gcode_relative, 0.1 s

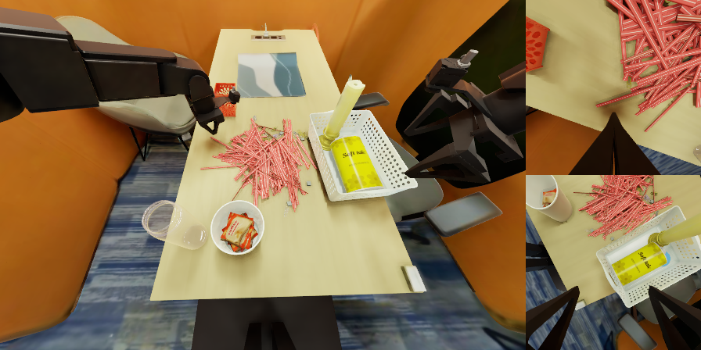R 400 -245 220, 15 34 -93, 91 -42 -1, 99. L 617 167 51, -1 -4 -100, -87 -49 3, 0. Base. Camera 221 24 444, 51 -2 -86, -2 -100 1

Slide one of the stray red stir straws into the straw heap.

T1 G91 G1 X0.0 Y0.0 Z0.0 A0.0 B0.0 C0.0 S100.0
T2 G91 G1 X1.6 Y3.3 Z-0.9 A0.3 B-0.3 C0.1 S0.0
